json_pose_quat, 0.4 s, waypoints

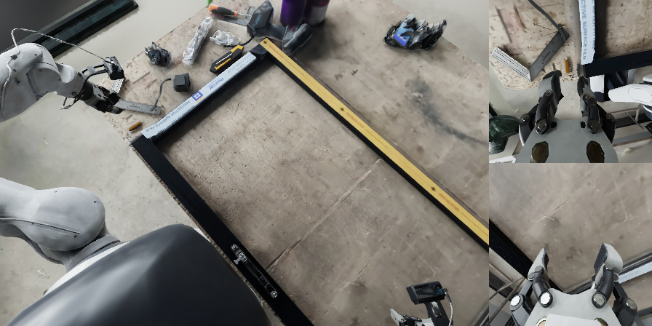R 420 -408 140, 21 32 -92, 83 -56 0, 90. L 209 591 149, 32 -16 -93, -17 -98 11, 28. Camera 207 -10 945, 21 22 -95, 73 -68 0
{"right": {"position": [0.420, -0.408, 0.140], "rotation": [0.091, -0.867, -0.458, -0.171], "gripper": 0.090}, "left": {"position": [0.209, 0.591, 0.149], "rotation": [0.069, 0.980, -0.076, 0.169], "gripper": 0.028}}

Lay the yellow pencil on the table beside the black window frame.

{"done": true}
